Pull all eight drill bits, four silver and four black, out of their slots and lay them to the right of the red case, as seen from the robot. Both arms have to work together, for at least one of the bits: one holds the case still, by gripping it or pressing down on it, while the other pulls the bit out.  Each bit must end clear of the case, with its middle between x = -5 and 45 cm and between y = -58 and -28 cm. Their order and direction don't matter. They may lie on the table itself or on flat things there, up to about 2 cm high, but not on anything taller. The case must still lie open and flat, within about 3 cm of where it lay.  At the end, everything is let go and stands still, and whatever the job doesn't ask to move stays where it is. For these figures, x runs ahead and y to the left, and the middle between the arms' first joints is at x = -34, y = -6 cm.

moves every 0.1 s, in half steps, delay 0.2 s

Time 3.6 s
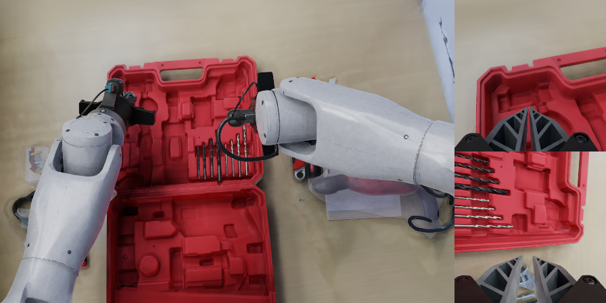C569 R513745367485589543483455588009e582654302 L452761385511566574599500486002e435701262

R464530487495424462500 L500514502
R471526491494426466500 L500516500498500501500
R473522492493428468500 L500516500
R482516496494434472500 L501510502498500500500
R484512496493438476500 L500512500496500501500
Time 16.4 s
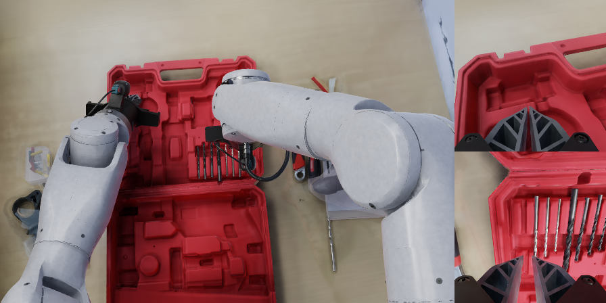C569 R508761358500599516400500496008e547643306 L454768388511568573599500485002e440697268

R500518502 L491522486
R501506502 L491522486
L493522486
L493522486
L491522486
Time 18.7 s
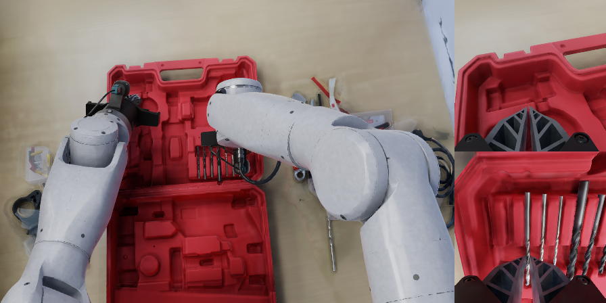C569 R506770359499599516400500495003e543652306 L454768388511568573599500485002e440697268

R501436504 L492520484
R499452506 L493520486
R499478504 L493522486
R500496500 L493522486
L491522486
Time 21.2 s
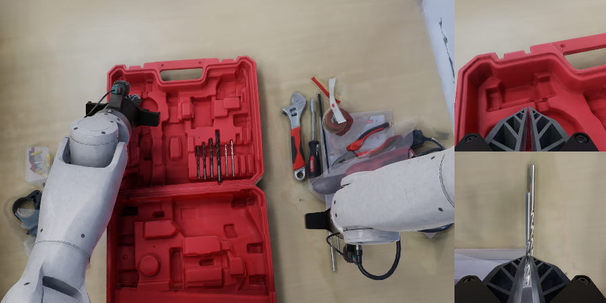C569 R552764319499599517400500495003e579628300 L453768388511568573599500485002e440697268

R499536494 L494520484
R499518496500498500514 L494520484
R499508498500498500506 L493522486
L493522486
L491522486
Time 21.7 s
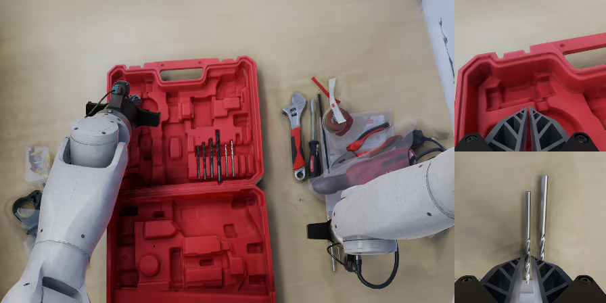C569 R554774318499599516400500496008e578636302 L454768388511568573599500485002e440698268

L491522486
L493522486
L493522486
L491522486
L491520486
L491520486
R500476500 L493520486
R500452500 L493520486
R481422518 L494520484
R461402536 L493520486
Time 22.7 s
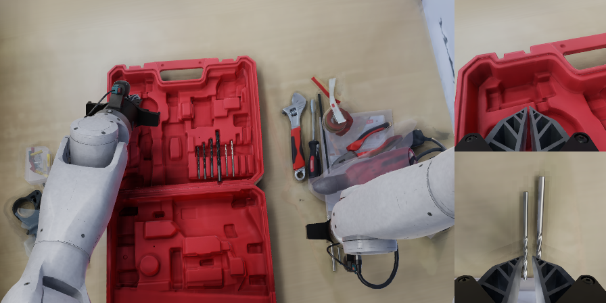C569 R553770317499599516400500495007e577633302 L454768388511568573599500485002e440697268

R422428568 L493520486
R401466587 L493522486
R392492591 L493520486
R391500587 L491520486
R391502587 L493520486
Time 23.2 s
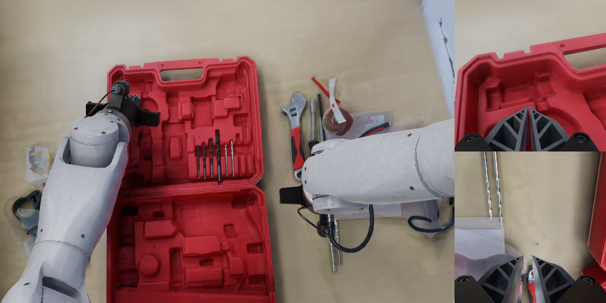C569 R538756331499599516400500496007e571626301 L454768388511568573599500485002e440697268

R391502587 L493520486
R396508582 L493520486
R399514577 L493520486
R428538553 L493520486
R451558532 L493522486
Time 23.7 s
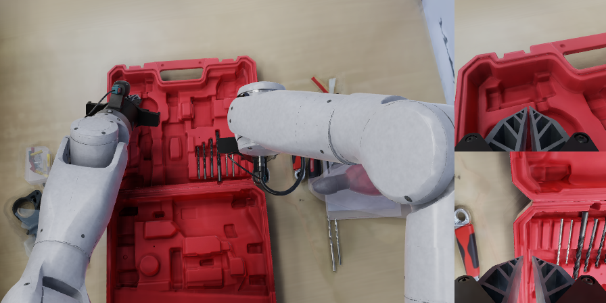C569 R512757353499599516400500496007e552637306 L454768388511568573599500485002e440697268

R479556509 L493522486
R492542500 L491522486
R500522498 L491520486
R502508499 L491520486
L493520486
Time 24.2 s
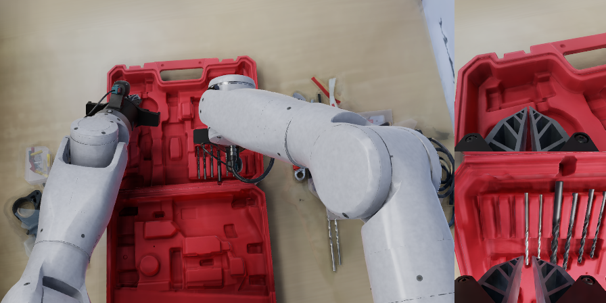C569 R503767359499599516400500495007e542651306 L454768388511568573599500485002e440697268

L493520486
L493520486
L493520486
L493522486
L493522486
L491520486
R502506500 L492520484
R502512500 L494520484
R500516498 L493522486
R499516498 L493522486
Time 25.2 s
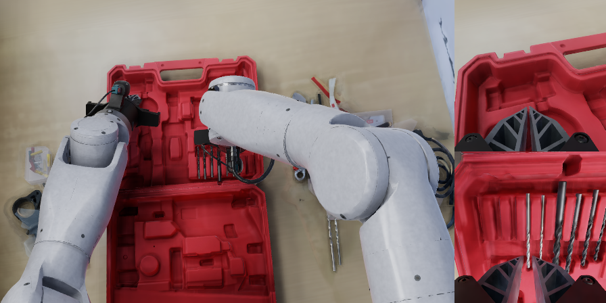C569 R503768359499599516400500495007e542652306 L454768388511568573599500485002e440697268

R500512498 L491522486
R500510498 L491522486
R500506500500500500492 L493522486
R500504500500498500492 L493522486
R501504496 L491520486
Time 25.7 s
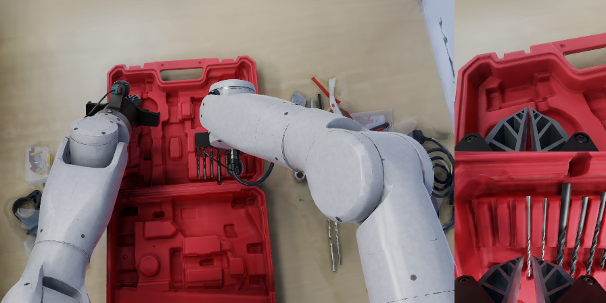C569 R503770360499599516400500496002e541654306 L454768388511568573599500485002e440697268

R501504496 L491520486
R501504496 L493520486
R501494496 L493520486
R501484496 L493520486
R500456498 L493520486
R500434502 L493520486
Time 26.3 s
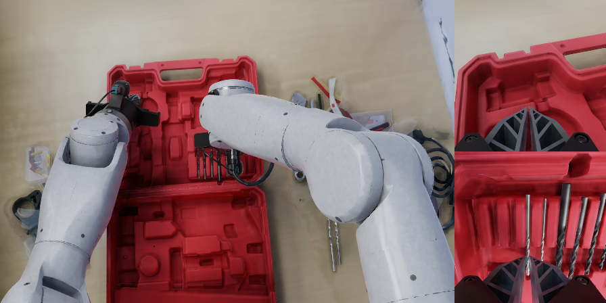C569 R503769359499599516400500494002e541652306 L454768388511568573599500485002e440697268

R497452505 L493520486
R499480506 L493520486
L493520486
L493520486
L493520486
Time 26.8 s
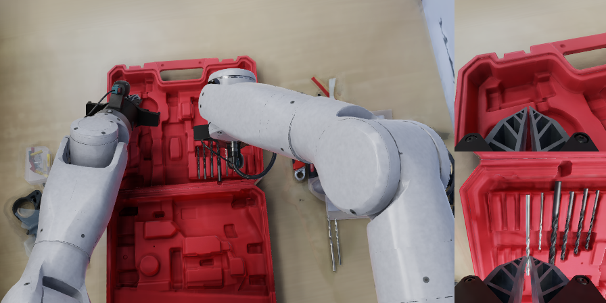C569 R503761359499599516400500494002e545644306 L454768388511568573599500485002e440697268

L493520486
L493520486
L493520486
R508478492 L493520486
R520458484 L493520486
R559460459 L493520486
R596476434 L493520486
R621490416 L493520486
R623494414 L493520486
R622496412 L493520486
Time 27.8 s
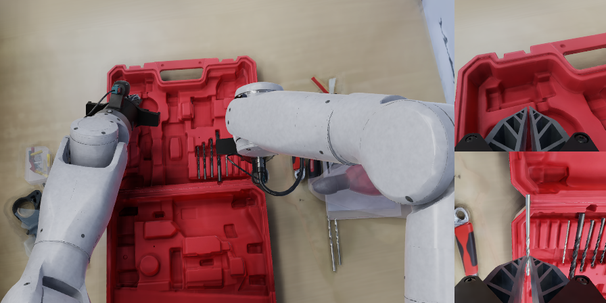C569 R516755349499599516400500494002e555633305 L454768388511568573599500485002e440697268

R622498412 L493520486
R617506415498504500498 L493522486
R615514416 L493522486
R585544436 L491520486
R560570455 L492520484
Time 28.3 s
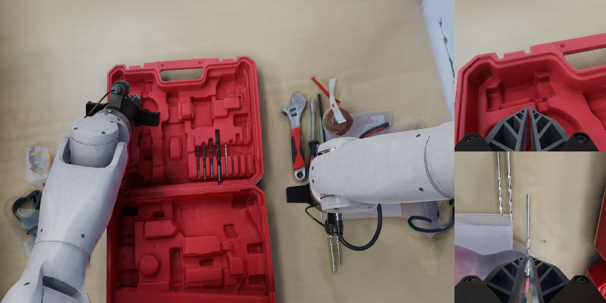C569 R549756325500599516400501494002e576625299 L454768388511568573599500485002e440697268

R532578471 L494520484
R519572482 L493522486
R506552493 L493524486
R501536496 L491524486
R500520500500500500514 L491524486
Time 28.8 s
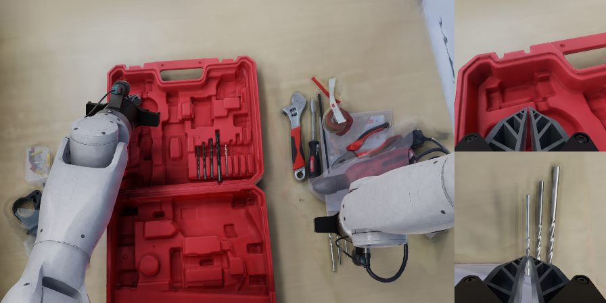C569 R557771319500599516400500496002e581633301 L454768388511568573599500485002e440697268

R500508500500500500506 L492522484
L492522484
L494520484
L494522484
L494522484
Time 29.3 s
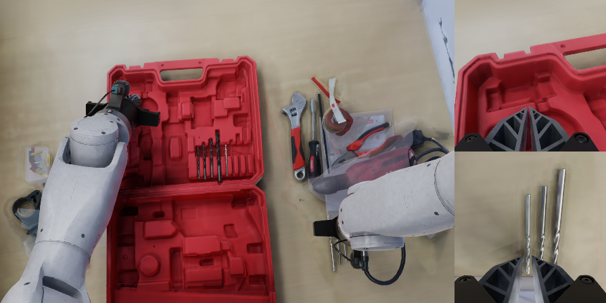C569 R557774319500599515400501496006e580636302 L454768388511568573599500485002e440697268

L493524486
L493524486
L492524484
L492522484
L494522484
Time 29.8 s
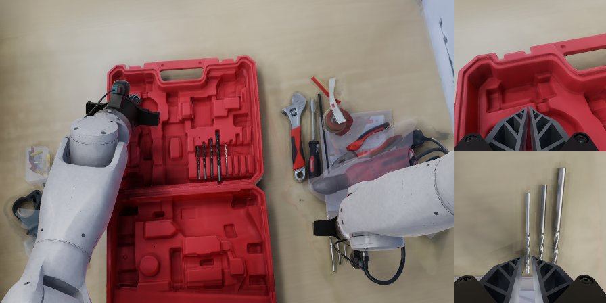C569 R557774319500599515400501496006e580635302 L453768388511567573599500485002e441697268

R500476502 L494522484
R500452502 L494524484
R477420519 L494524484
R452402536 L494524484
R410430567 L492524484
R390468583 L492524484
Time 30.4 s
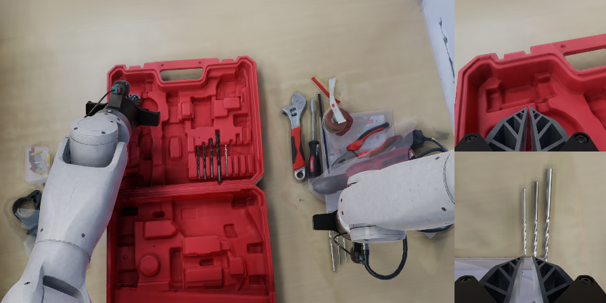C569 R552761322500599514400501496006e578629300 L453768388511568573599500485002e441697268

R381494585 L492524484
R382500581 L494524484
R380502580 L494524484
R380504580 L492524484
R383508577 L492524484
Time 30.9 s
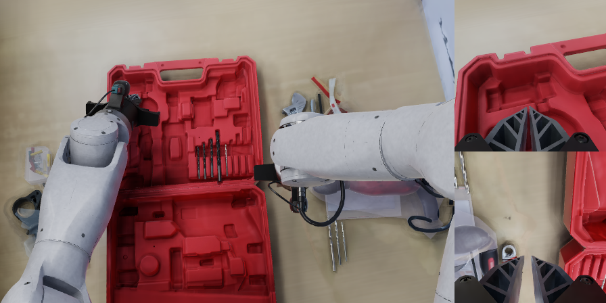C569 R524756343500599515400500496006e561631304 L453768388511568573599500485002e441697268

R388512574 L494522484
R418536552 L494522484
R446558530 L494522484
R475558509 L494524484
R490544500 L494524484
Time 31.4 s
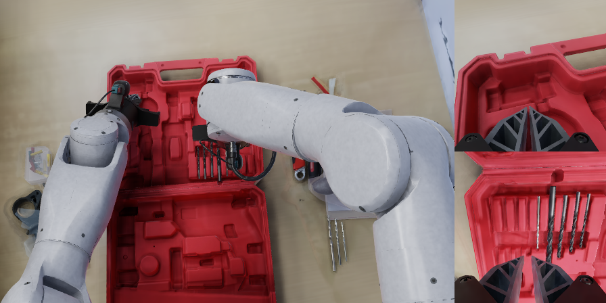C569 R501762359499599516400500496006e543645306 L453768388511568573599500485002e441697268

R500522498 L494524484
R504510499 L492524484
R504502501 L492524484
R504502499 L494524484
R504500499 L494524484
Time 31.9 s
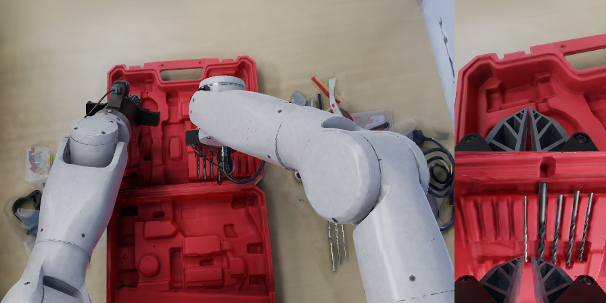C569 R499767359499599516400500496006e539653306 L453768388511568573599500485002e441697268

R504500499 L492524484
L492522484
L494522484
L494522484
R502506500 L494524484
R502512500 L494524484
R502516500 L494524484
R500516498 L492524484
R499512498 L492524484
R498510500 L494524484
R498506500500498502494 L494524484
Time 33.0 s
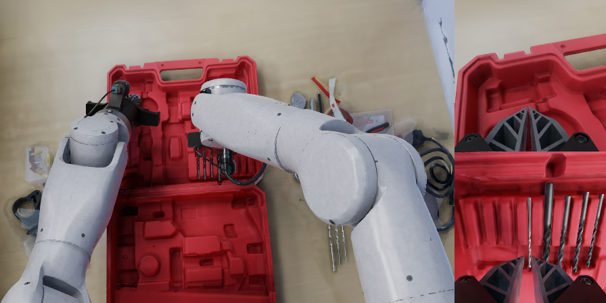C569 R500770359500599515400501496006e539655306 L453768388511568573599500485002e441697268

R500504500500498502494 L492524484
R503504497 L492524484
R503504497 L494524484
R503504497 L494524484
R503494497 L492522484
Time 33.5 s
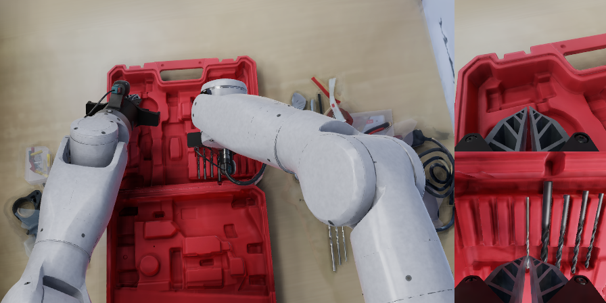C569 R500770359499599516400499495001e540654306 L453768388511568573599500485002e441697268

R503484497 L492522484
R500456500 L494522484
R499432506 L494524484
R496450509 L494524484
R496478507 L494524484
R496496501 L492524484
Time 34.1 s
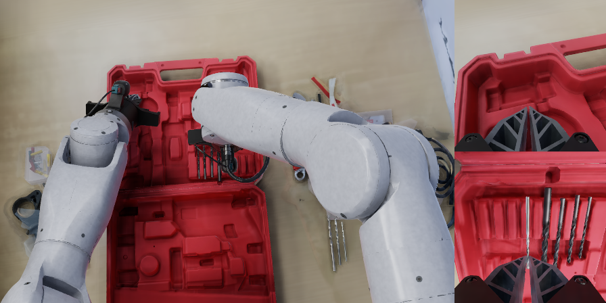C569 R501763358499599515400500494001e541649306 L454768388511568573599500485002e441697268

R496496501 L492524484
R495496503 L494524484
R495496503 L494524484
R497496503 L492524484
R500496502 L492524484
R500498502 L494524484
L494524484
R508482494 L492524484
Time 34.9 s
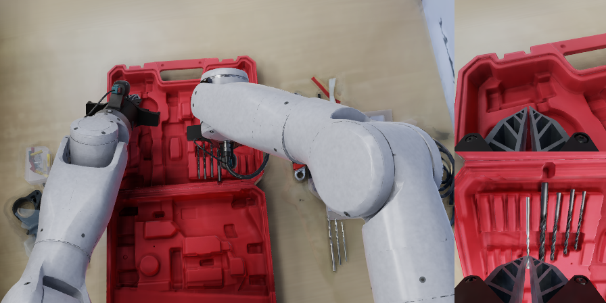C569 R500761359499599515400500495001e542647306 L454768388511568573599500485002e441697268

R515462489 L492524484
R555462468 L494524484
R589472447 L494524484
R615486431 L492524484
R618492429 L492524484
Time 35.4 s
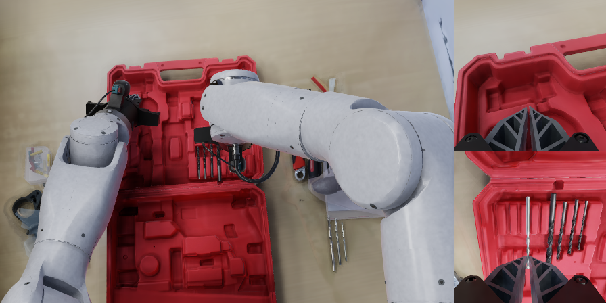C569 R509755352499599516400500494001e550638305 L454768388511568573599500485002e441697268

R620498426 L494522484
R619498426 L494522484
R619498426500504500499 L494522484
R617498423 L494524484
R608514427 L494524484
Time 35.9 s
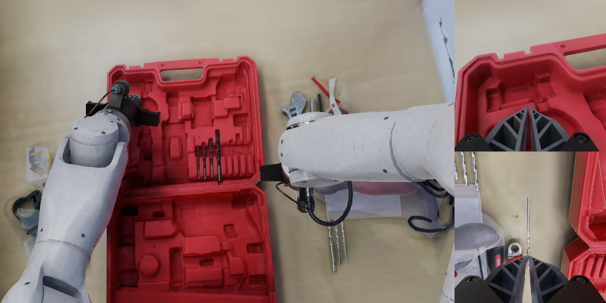C569 R538755335499599517400500494001e571626301 L454768388511568573599500485002e441697268

R598528433 L494524484
R571552451 L492524484
R545570466 L492524484
R524572479 L494524484
R514566485 L494524484
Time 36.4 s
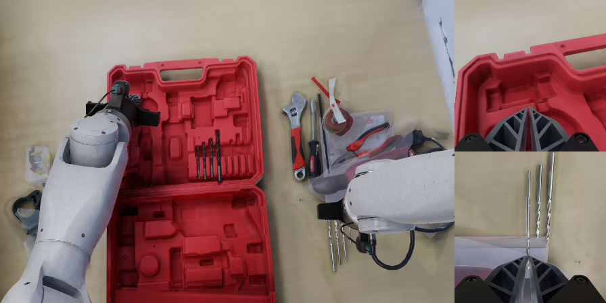C569 R557762323499598517400500495001e584626297 L454768388511568573599500485002e441697268

R504546493 L492524484
R499532494 L492524484
R499516496498500500514 L494524484
R499506498498500500509 L494522484
R498502500500498500505 L492522484
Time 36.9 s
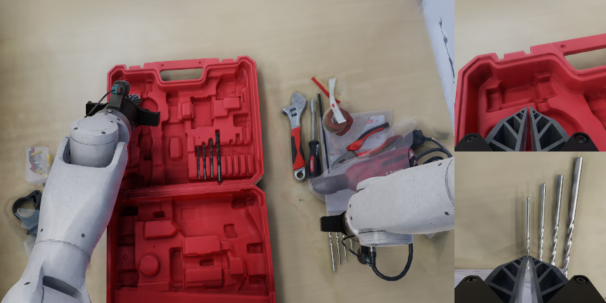C569 R560773321499599516400500496003e583635301 L454768388511568573599500485002e441697268

L494522484
L494524484
L494524484
L494524484
L492524484
L492524484
L494524484
R500474498 L494524484
R500446500 L492524484
R470416522 L492524484
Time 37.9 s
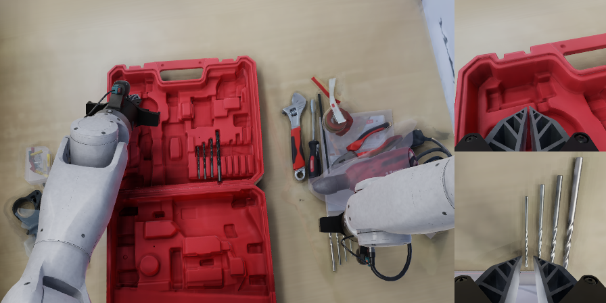C569 R559773321499599516400500495010e582635301 L454768388511568573599500485002e441697268

R441400541 L494524484
R397432568 L494524484
R376470581 L492522484
R367494581 L492522484
R368500578500494500500 L494522484
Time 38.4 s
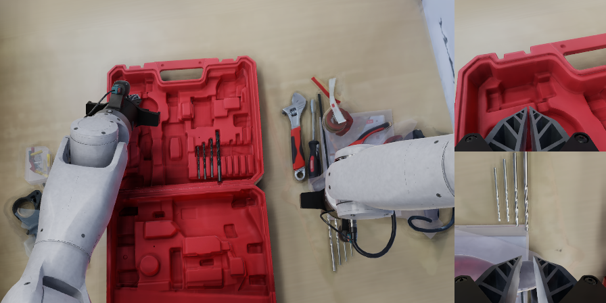C569 R546757329500599515400500497010e577625299 L454768388511568573599500485002e441697268

R366502577 L494524484
R366502577 L494524484
R367506573 L494524484
R372508570 L492524484
R402534551 L492524484
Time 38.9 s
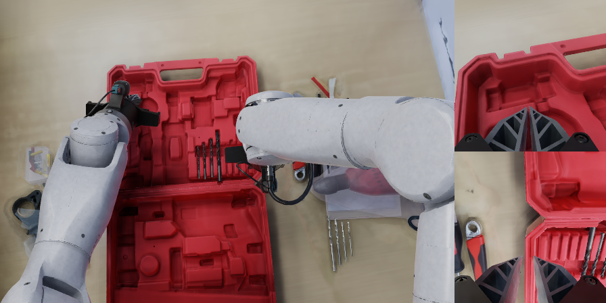C569 R514756349499599515400500495010e555635305 L454768388511568573599500485002e440697268

R430556533 L494524484
R469558511 L494524484
R485544501 L492522484
R498524500 L492522484
R500508498 L494522484
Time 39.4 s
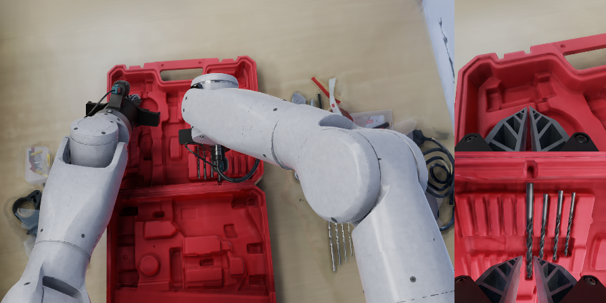C569 R496766359499599516400500494010e538652305 L454768388511568573599500485002e441697268

L494524484
L494524484
L494524484
L491524486
L491524486
L492522484
L492520484
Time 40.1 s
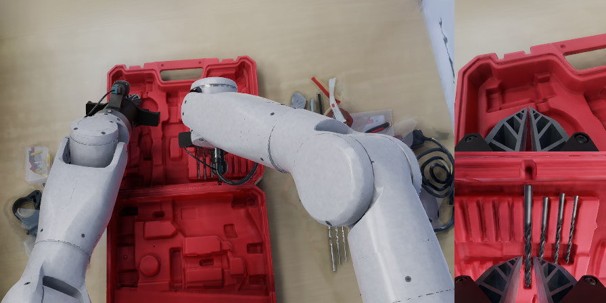C569 R496767358499599516400500494010e538654305 L453768388511567573599500485002e441697268

L494522484
R500508500 L494522484
R500514502 L494524484
R500518500 L494524484
R499516498 L494524484
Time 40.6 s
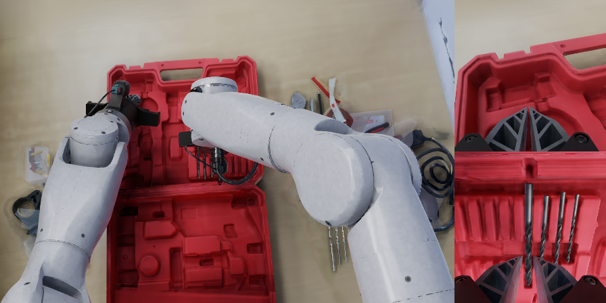C569 R496767359499599516400500494010e538654305 L454768388511568573599500485002e441697268

R499512498 L491524486
R499510498 L491524486
R498506500500498500490 L492524484
R498504500500498500490 L492522484
R500504498500500500494 L494522484
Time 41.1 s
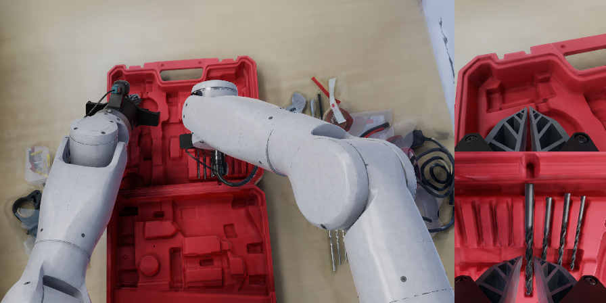C569 R496770359499599516400500494008e537656305 L453768388511567573599500485002e441697268

R500504498500500500494 L494524484
R500504498500500500494 L494524484
R501494496 L494524484
R501484496 L492524484
R500456500 L492522484
R499434504 L494522484
R496450507 L494524484
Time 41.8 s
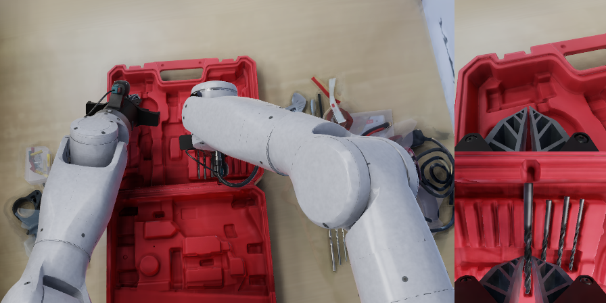C569 R497768358499599516400500493006e537655305 L453768388511568573599500485002e441697268

R497478505 L494524484
R498496500 L494526484
R498496501 L492524484
R498496501 L492524484
R498496501 L494524482494500501500
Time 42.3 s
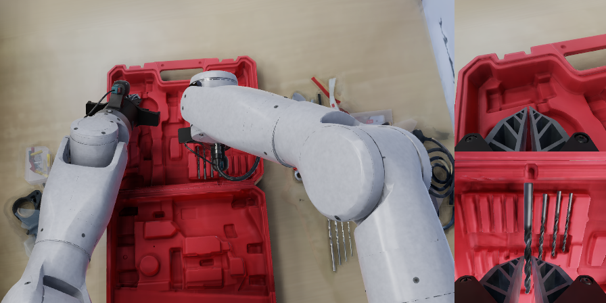C569 R497762358499599516400500493006e539649306 L453768388511567573599500485002e441697268

R500496502 L494526482494500501500
L494524484494498501500
L492524484493498502500
L492524484493498502500
L492522484494498501500
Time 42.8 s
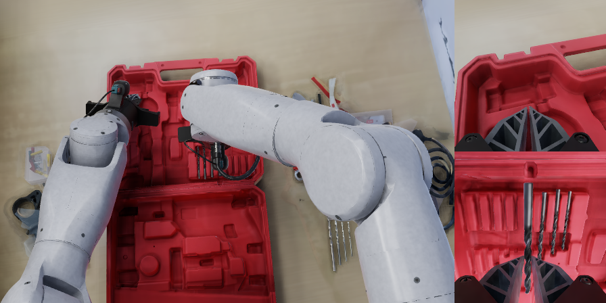C569 R496761359499599516400500493006e539648306 L454768388512567573599500485002e441697268

R510480494 L492522482
R519460488 L494522482
R561462467 L494524484
R599474448 L492524484
R627488432 L492524484
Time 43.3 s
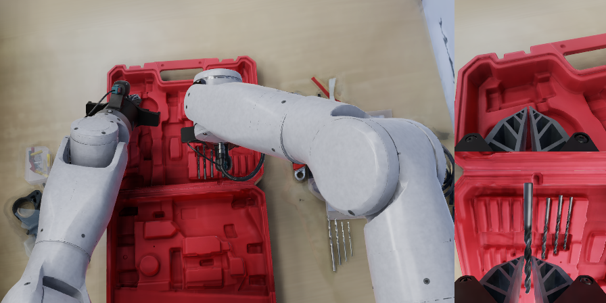C569 R501756355498599517400500493006e546641305 L454768388511568573599500485002e441697268

R630494430 L494524484
R629498426498504500494 L492522484
R627498425 L492522484
R626498427 L494522484
R626498427 L494522484
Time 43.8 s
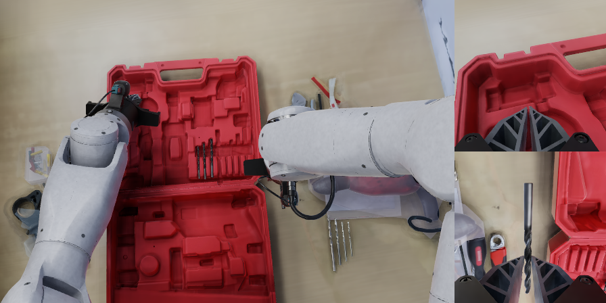C569 R532755337499599516400501493006e567628302 L454768388511568573599500485002e441697268

R620508428 L492524484
R613518430498506501494 L492524484
R585546446 L494524484
R558570463 L494524484
R532576477 L492524484
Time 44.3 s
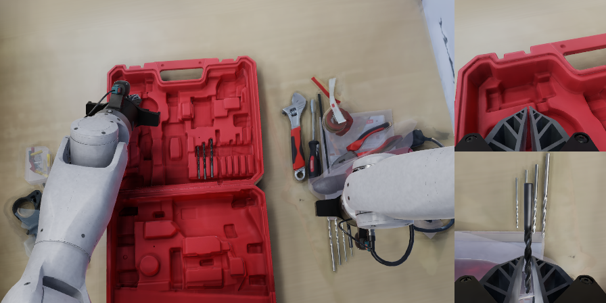C569 R557758323499599516400500495006e584624296 L454768388511568573599500485002e441697268

R520570484 L491524486
R506550493 L492524484
R501536494 L492524484
R499518498500498500514 L494522484
R500508498 L494524484
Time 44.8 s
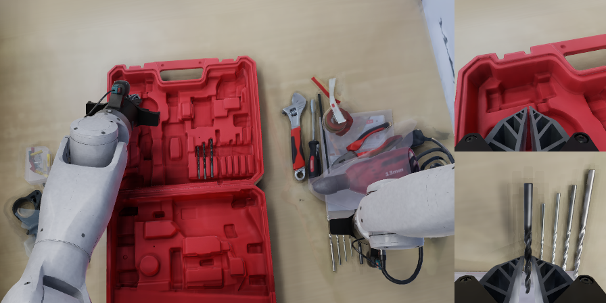C569 R563773319499599516400500496006e586634299 L454768388511567573599500485002e441697268

L494524484
R500502500500500500492 L492524484
R500502500500500500490 L492524484
R500502500500500500494 L492522484
L492522484
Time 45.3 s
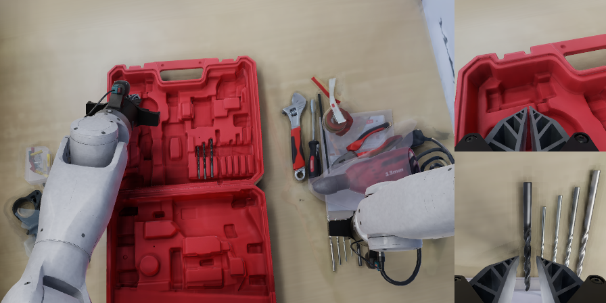C569 R563774319499599516400500496010e585635299 L454768388511567573599500485002e441697268

L494522484
L494524484
L494524484
R500476500 L492524484
R500452500 L492524484
R478422515 L492524484
R454402530 L494524484
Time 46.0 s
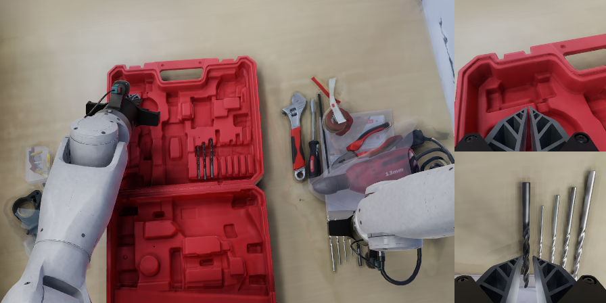C569 R563771319499599516400500495009e585634299 L454768388511568573599500485002e441697268

R411430555 L494524484
R385466569 L492524484
R374492571 L492524484
R377500567 L492524484
R377504565 L494522484
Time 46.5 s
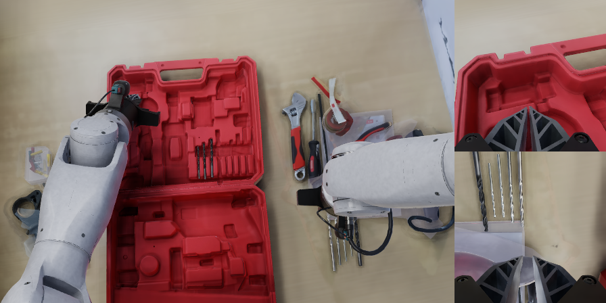C569 R542756331499599516400500497009e575626300 L454768388511568573599500485002e441697268

R376504565 L494522484
R375504567 L492522484
R373504566 L494524484
R380508562 L494524484
R385514559 L492524484
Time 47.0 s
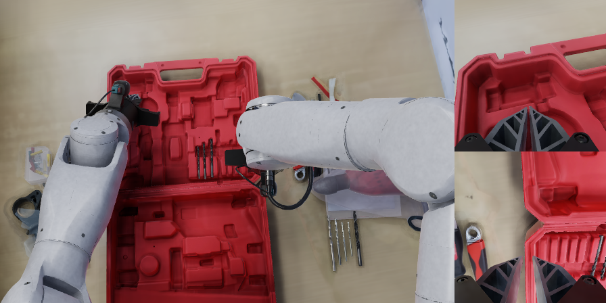C569 R511756349499599516400500497009e554637305 L454768388511568573599500485002e441697268

R416538542 L492524484
R443558523 L494524484
R476556505 L494524484
R494542499 L492524484
R502522499 L492524484
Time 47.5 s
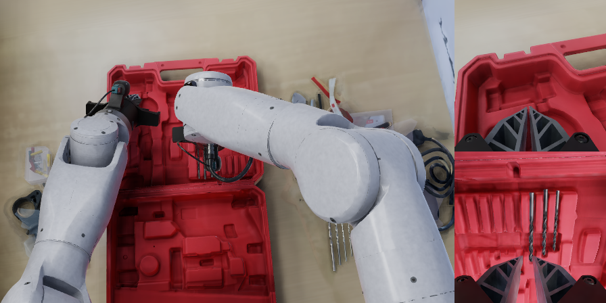C569 R493763358499599516400499496009e538651305 L454768388511568573599500485002e441697268

R504508499 L492522484
L494522484
L494522484
L494524484
L494524484
L492524484
L492524484
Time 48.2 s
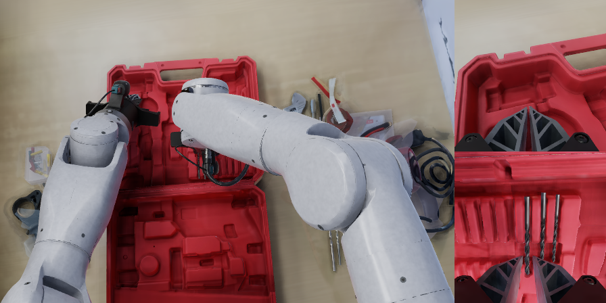C569 R493767358499599516400500496009e536656305 L454768388511568573599500485002e441697268

L492526484
R500506500 L494526484
R500512500 L492524484
R500516498 L492522484493500502500
R499518498 L492522484493500502500
R499514498 L494522484
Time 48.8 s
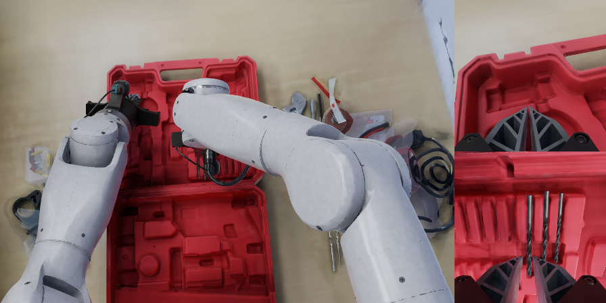C569 R493768358499599516400500496009e535656304 L454768388511567573599500485002e441697268

R499510498 L494522484
R498504500500502500491 L492524484
R500504498500502500491 L492524484
R501504496 L494524484
R499504496 L494522484
